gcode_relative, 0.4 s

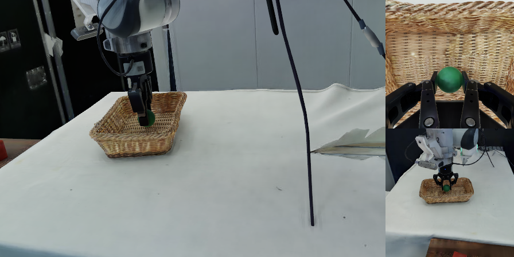R 647 -105 49, -3 0 -100, 19 -98 -1, 44. Camera 236 749 388, 30 -88 -37, -95 -28 -10

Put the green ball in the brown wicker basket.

G91 G1 X-0.1 Y0.4 Z-3.0 A0.0 B0.0 C0.0 S3.3
